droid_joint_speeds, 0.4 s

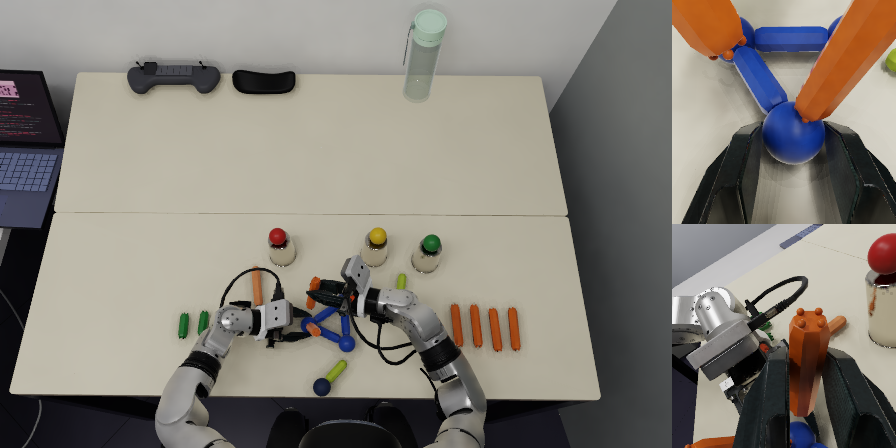R joints -45 -23 24 4 50 41 34, 324 40 118, 30 94 -19, 85 -35 -40, 16. L joints -38 51 -49 28 -36 -15 -62, 282 61 20, 3 -87 -48, -100 -3 -1, 34. Camera 39 2 1020, 42 -1 -91, -4 -100 -1

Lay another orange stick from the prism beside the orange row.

[0.52, -0.39, -0.77, -1.05, 0.82, 1.05, -1.41, 0.84, 0.00, 0.00, 0.00, 0.00, 0.00, 0.00, 0.00, 1.00]
